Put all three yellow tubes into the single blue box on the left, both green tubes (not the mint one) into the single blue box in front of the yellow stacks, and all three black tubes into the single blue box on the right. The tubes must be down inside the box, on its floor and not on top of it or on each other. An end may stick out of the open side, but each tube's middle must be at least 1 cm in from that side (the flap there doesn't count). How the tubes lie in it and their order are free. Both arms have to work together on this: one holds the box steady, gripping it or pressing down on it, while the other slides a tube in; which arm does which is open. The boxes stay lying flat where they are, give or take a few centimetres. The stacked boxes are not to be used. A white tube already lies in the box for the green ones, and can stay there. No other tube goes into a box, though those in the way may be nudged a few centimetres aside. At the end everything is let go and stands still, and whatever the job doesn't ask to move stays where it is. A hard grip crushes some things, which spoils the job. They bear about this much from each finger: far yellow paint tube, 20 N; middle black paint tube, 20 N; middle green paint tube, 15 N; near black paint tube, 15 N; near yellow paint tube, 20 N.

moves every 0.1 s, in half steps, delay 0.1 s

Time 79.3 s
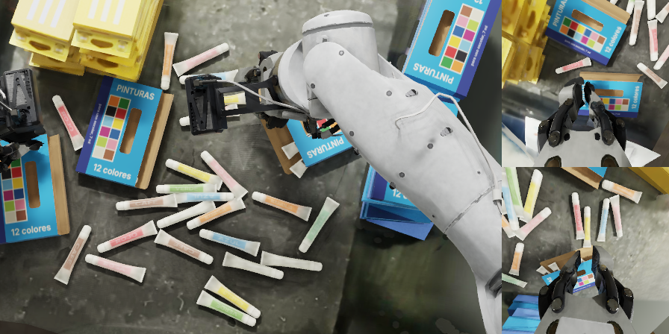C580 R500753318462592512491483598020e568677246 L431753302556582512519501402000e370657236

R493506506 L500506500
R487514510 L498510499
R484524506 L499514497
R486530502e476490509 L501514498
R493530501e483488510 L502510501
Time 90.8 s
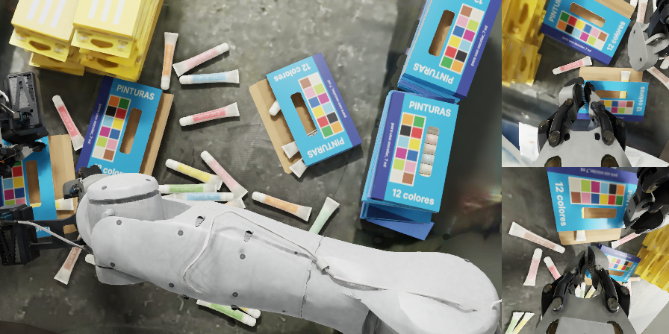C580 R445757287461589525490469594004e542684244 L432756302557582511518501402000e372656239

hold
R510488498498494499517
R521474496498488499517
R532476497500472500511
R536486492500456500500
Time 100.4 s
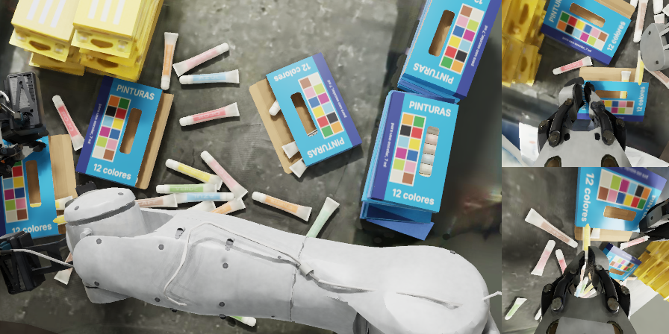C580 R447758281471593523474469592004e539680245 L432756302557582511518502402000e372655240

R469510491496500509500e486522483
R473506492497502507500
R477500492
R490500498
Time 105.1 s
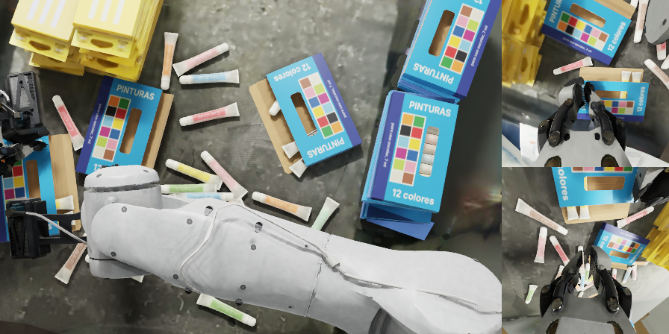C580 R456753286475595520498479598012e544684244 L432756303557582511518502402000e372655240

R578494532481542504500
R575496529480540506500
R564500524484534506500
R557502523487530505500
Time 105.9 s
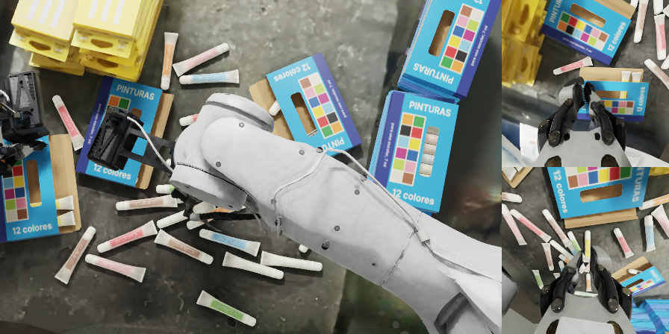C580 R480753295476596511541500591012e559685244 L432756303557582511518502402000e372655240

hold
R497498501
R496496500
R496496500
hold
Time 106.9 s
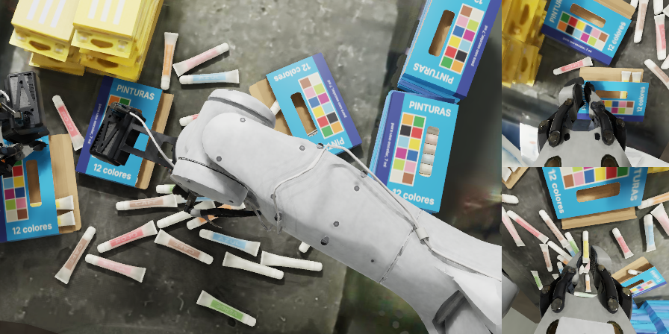C580 R479754296475596511541501591012e558684244 L432756303557582511518502402000e372655240

R488534501
R496530500
R499524497
R501516498
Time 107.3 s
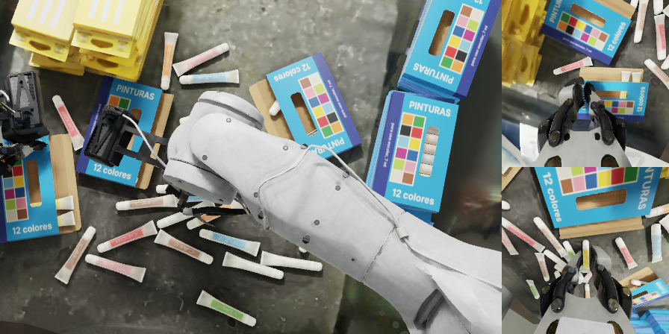C580 R477760297475596510541500591012e555685244 L432756303557582511518502402000e372655240

R501514498
R499508497e500494504
R499504497e502494505
hold
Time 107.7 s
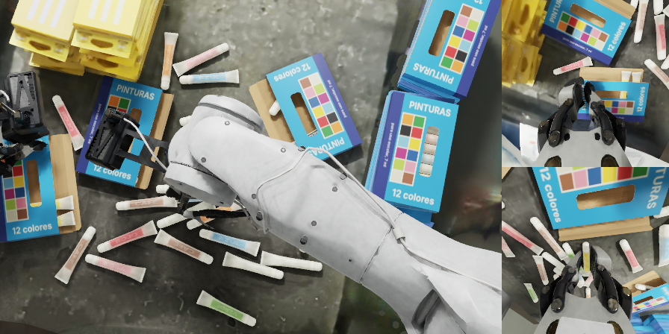C580 R477762296475596510540501591012e554685244 L432756303557582511518502402000e372655240

hold
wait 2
R500500500500500500495
R500500500500500500495
hold
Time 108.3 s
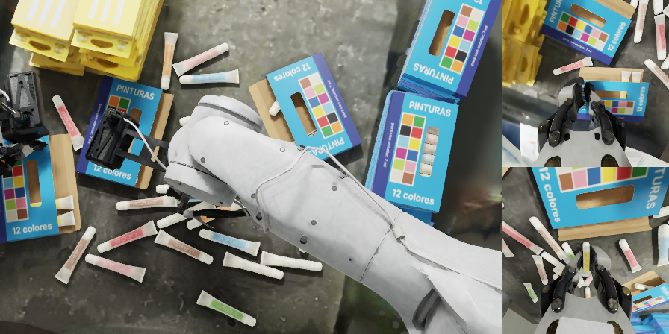C580 R477762296476596510540501592009e554685244 L432756303557582511518502402000e372655240

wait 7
R497496501
R495494502
R497486503
R499478502
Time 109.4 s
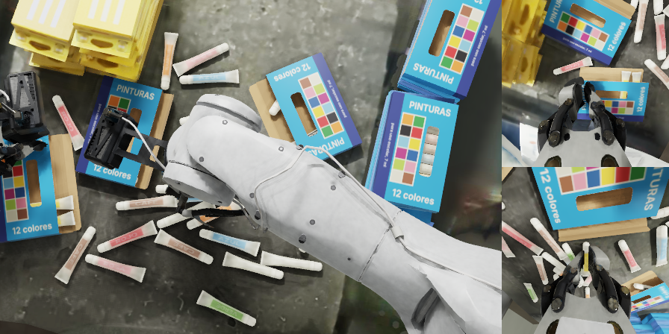C580 R476761296476596510540501592006e554684244 L432756303557582511518502402000e372655240

R512476508502504501500
R527480514500508500500
R543488526500512500500
R550494535500516500500
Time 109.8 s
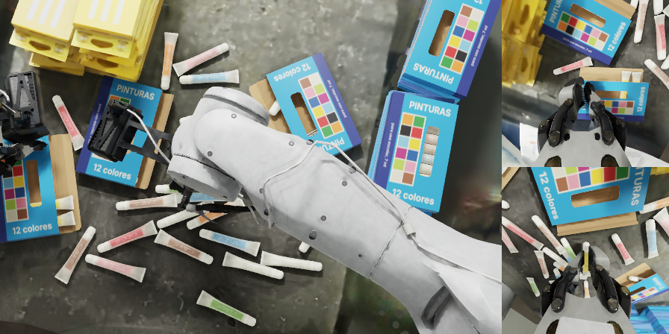C580 R478758298476596511542500591006e556684245 L432756303557582511518502402000e372655240

R548504535500516500500
R541510531500516500500
R525518518500510500500e505494502
R514524508e499496502
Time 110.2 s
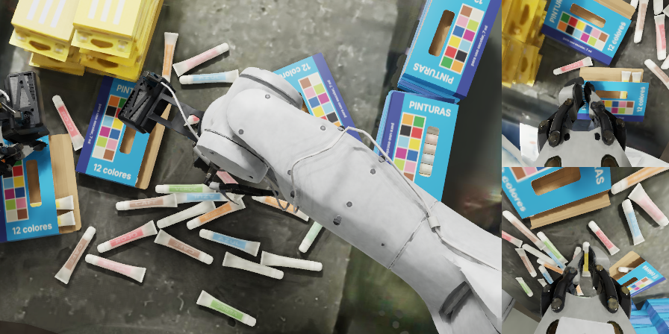C580 R487758305477596514552500585006e560683245 L432756303557582511518502402000e372655240

R508522501
R504516500
R499508497
R499504497
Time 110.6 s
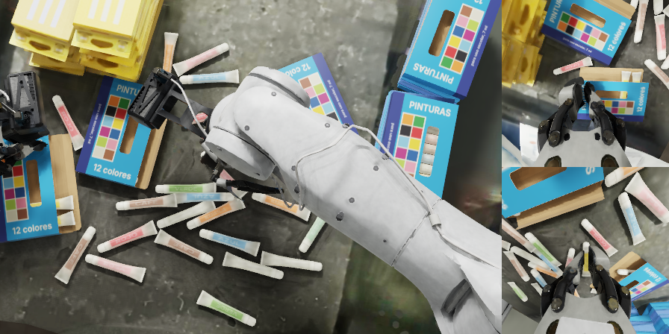C580 R489761306477596515554500584006e560683245 L432756303557582511518502402000e372655240

hold
hold
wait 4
R498500499500500500515
R498500499500500500515
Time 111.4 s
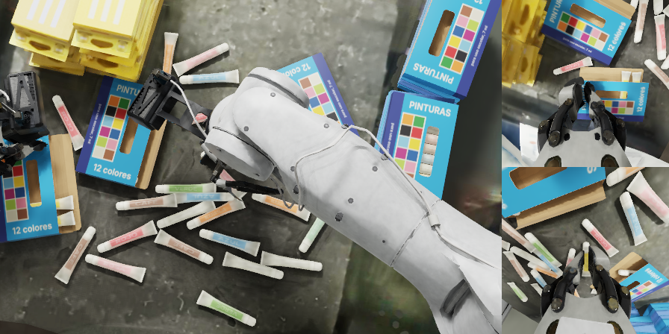C580 R489762306477596514553500585008e560683245 L432756303557582511518502402000e372655240

R500500500500500500510
hold
R506498496
R512498492501500503500
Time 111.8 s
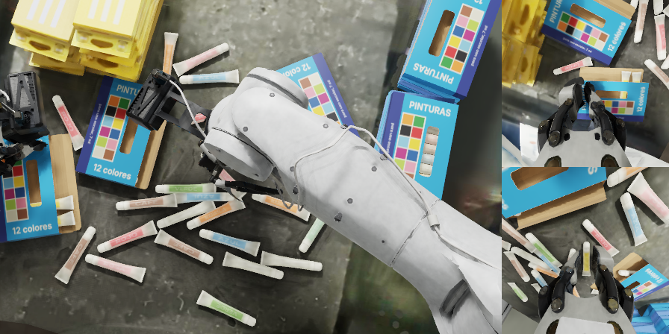C580 R489761306477596514553500585020e560683245 L432756303557582511518502402000e372655240

R526498485504500506500
R537500481506502507500
R540502478505502509500
R536502479505500509500
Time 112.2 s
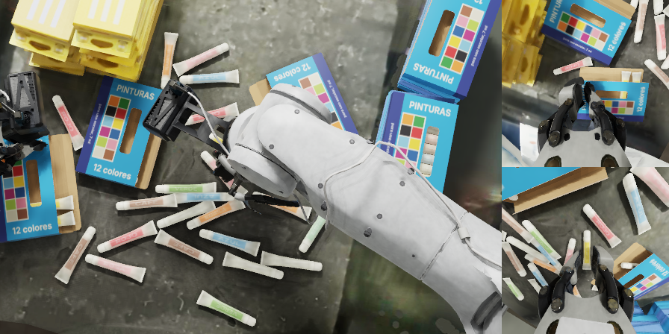C580 R494761302473595517553500585020e569684242 L432756303557582511518502402000e372655240

R529502484504500506500
R520504489
R511502496
R504500500
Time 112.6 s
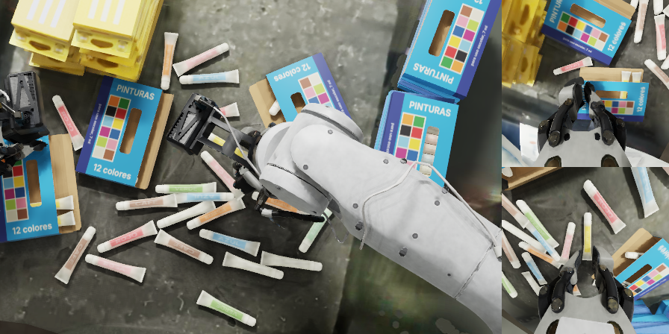C580 R498762299470593519553500585020e577686238 L432756303557582511518502402000e372655240

hold
hold
R502498501501500503485
R502498501501500503485
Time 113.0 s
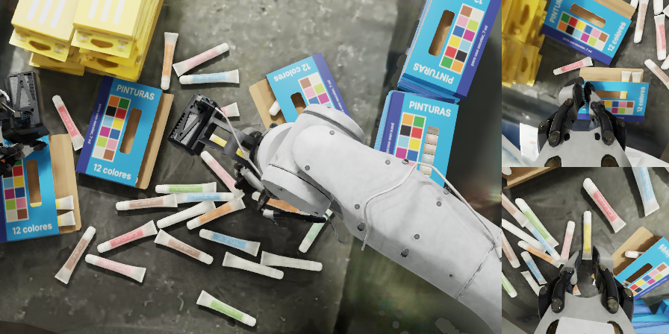C580 R499762299469593519553500585017e577686238 L432756303557582511518502402000e372655240

R503500499500500500492
hold
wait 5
R500480500
R500460500
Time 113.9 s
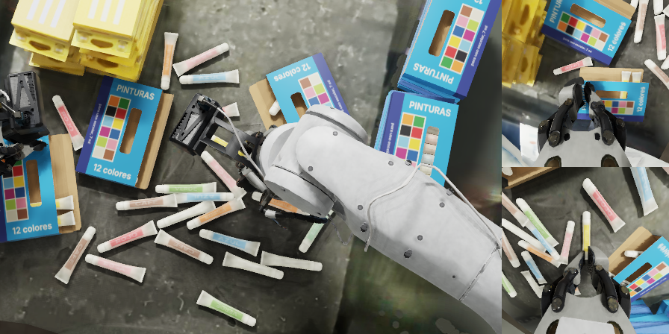C580 R499761299469593519553500585004e577685238 L432756303557582512518502402000e372655240

R465448495505490494500
R433448488510478487500
R392462476514466484500
R381480471515464481500
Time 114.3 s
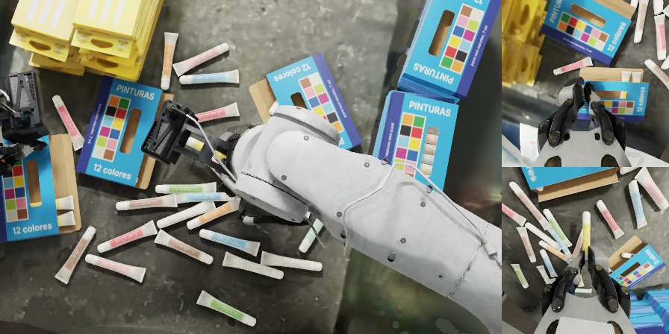C580 R490753297473594520544493590004e572683241 L432756303557582512518502402000e372655240

R379494468517462481500
R380500469519462482500
R398508474518470484500
R412510476515474487500
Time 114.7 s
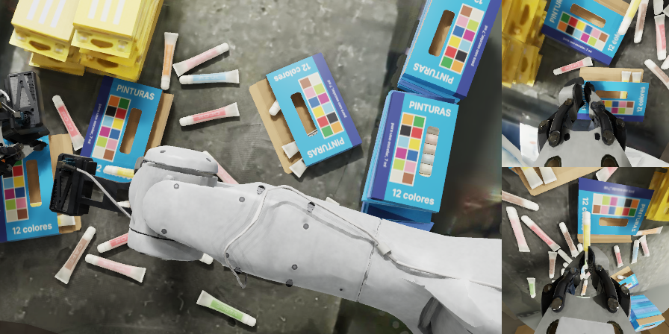C580 R469752291479595525521479596004e554681247 L432756303557582512518502402000e372655240

R437514483510482491500
R455516489509488495500
R478512495503494497500
R491504496
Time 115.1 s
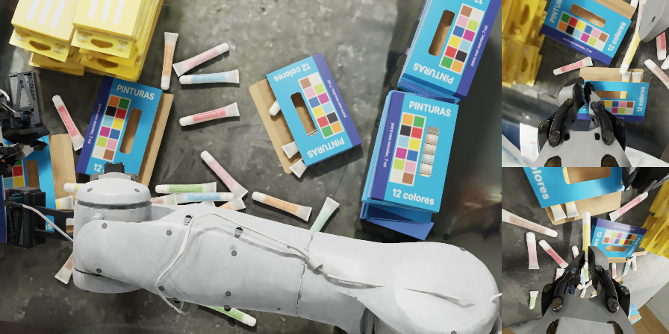C580 R455754288482593531505470595004e540680246 L432756303557582512518502402000e372655240

hold
hold
hold
R496510494500510500500
R496518489500522500500 L500502500
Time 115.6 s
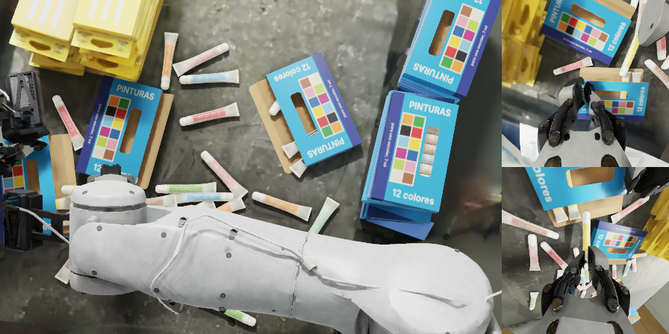C580 R454755288482593531506469595004e539680246 L432756303557582512518502402000e372655240

R493520490498514499500
R491516496
R488510503
R481508503
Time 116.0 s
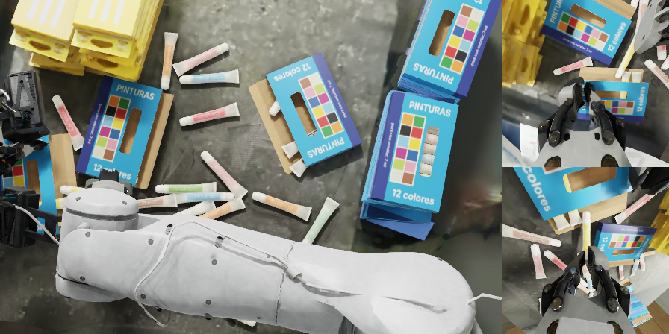C580 R453758287485594532514470594004e535681244 L432756303557582511518502402000e372655240

R474504504
R472502505
R470504504503500508500
R469508506504500515500
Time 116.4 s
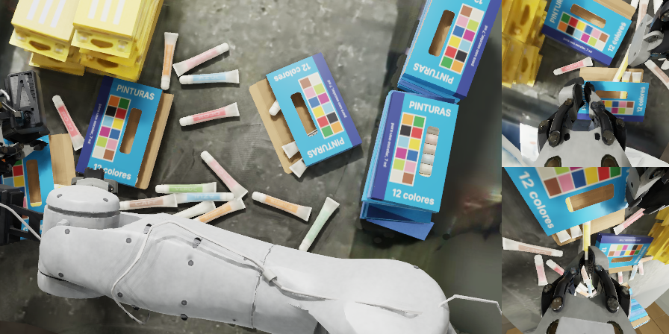C580 R447758288484593532514470594004e530681242 L432756303557582511518502402000e372655240

R472512505503500512500
R475510507503502508500
R477506503
R481502503500500504500
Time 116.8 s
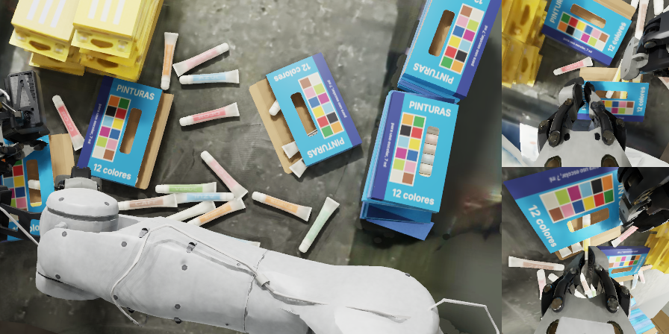C580 R441760289477591534517469594004e528682241 L432756303557582511518502402000e372655240

R492502503
Re499508493
Re499508493
hold
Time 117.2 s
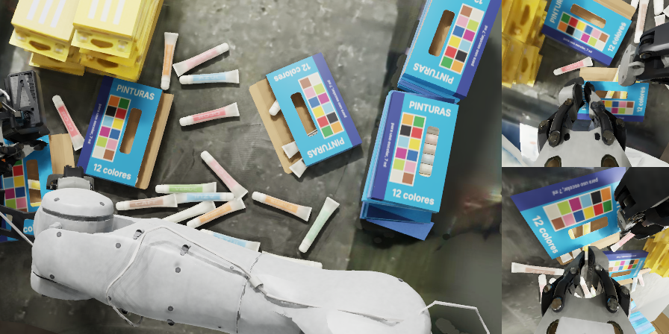C580 R439760289475590535517469594004e526683240 L432756303557582511518502402000e372655240

hold
hold
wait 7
R500500500500500500513
R501500498500500500513
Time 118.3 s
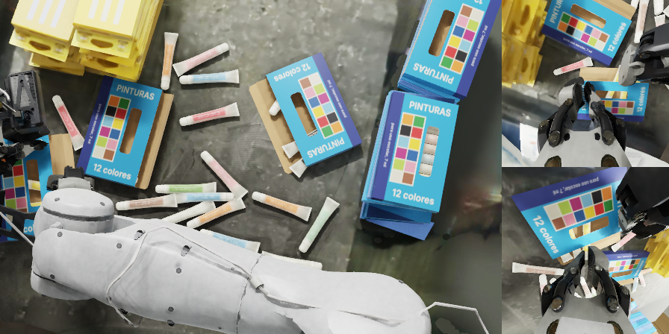C580 R439760289475590534517469594004e526683239 L432756303557582511518502402000e372655240

R512498497501502503509
R521498496501504507500
R526500496
R527500494
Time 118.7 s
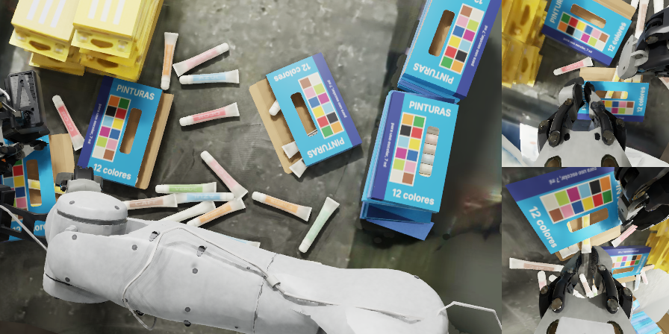C580 R442760289474590535519469593016e530684240 L432756303557582511518502402000e372655240

R513498495
R503498499
R497496501
R497496501
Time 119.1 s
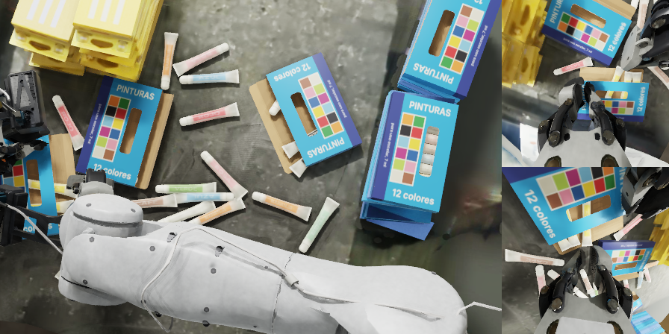C580 R445760288473590535520470593016e535686241 L432756303557582511518502402000e372655240

R498496499
R498496499
hold
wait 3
R499504497500500500490
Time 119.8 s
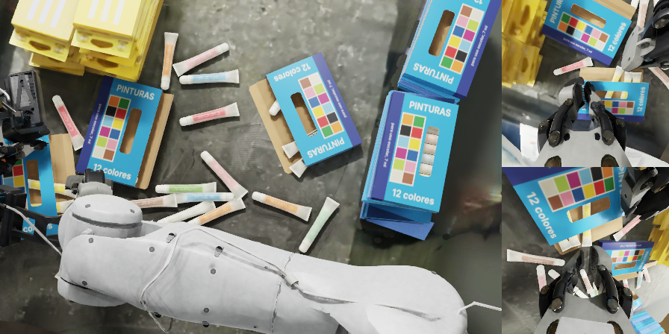C580 R445760288473590535520469593016e535686241 L432756303557582511518502402000e372655240

R498508495500500500490
R488508497500498500495
R481506498
R475502498
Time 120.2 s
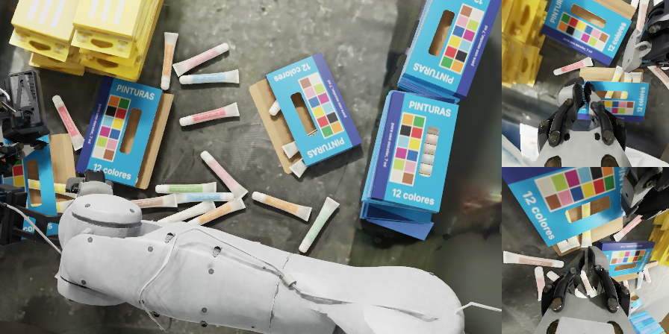C580 R445761288473590535520469593004e534686241 L432756303557582511518502402000e372655240

R475502498
R481502498
R488500497
R510486502
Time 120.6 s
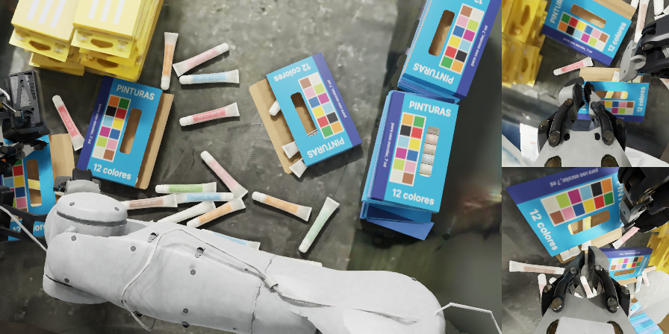C580 R441761289473590535520469593004e530685240 L432756303557582511518502402000e372655240

R528470506
R523478508e526506505
R506492505e506508496
R496502494
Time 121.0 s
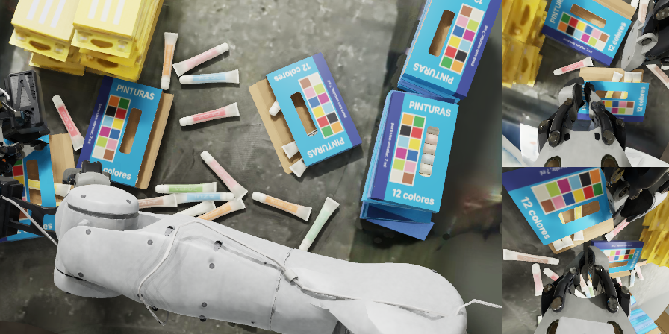C580 R445757291473589536519468593004e534685241 L432756303557582511518502402000e372655240

R496502494
R497500497
R497500497
R497500497
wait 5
R518486488498502499511 L508490497500498500500
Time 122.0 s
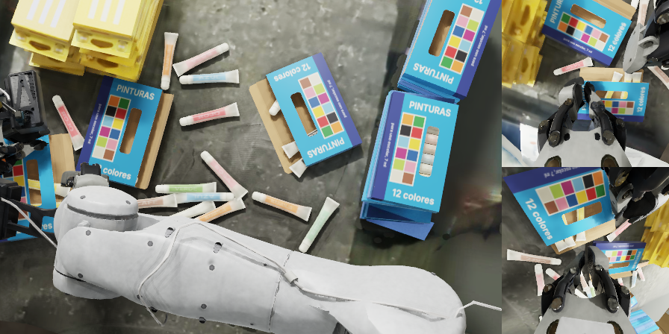C580 R444757290473590535519469593004e535686241 L432756303557582511518502402000e372655240

R538472479497504501511 L516476494501496498500
R567476458492508503508 L528470491502486486500
R590484439487512505500 L533470495506478476500
R601490425484514506500 L533478490507474475500
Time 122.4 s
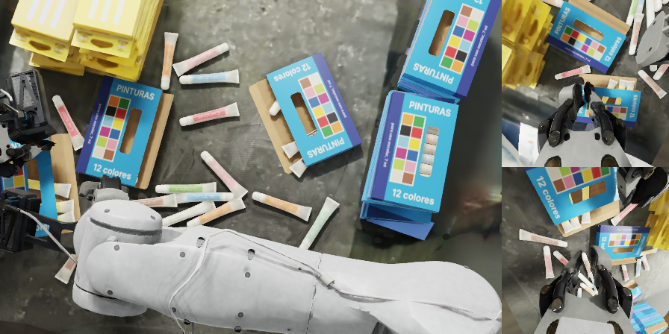C580 R451753285473590534522472593015e543687242 L435754302559579515523502403000e371654239

R605494417484514506500 L533482490508472473500
R604496415483512508500 L531482490510472472500
R604498415483514508500 L529486489512472473500
R605500415484516506500 L528490486511472474500
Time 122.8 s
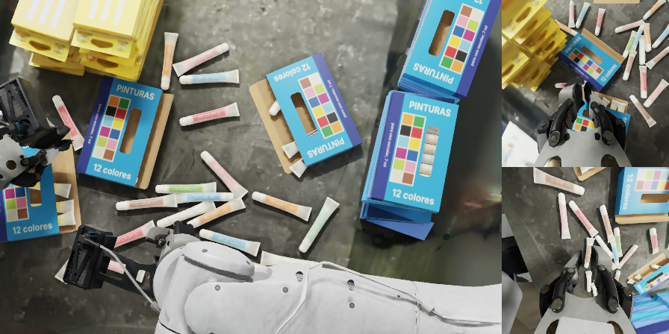C580 R474751266472592525534485593015e569691235 L443749302569563537545503411000e368654233

R604500415486514507500 L528494486511474476500
R592502425486512507500 L526498485511478481500
R579504435488510508500e588476445 L526502485509482484500
R561508452491510505500e566476459 L524508485506488487500
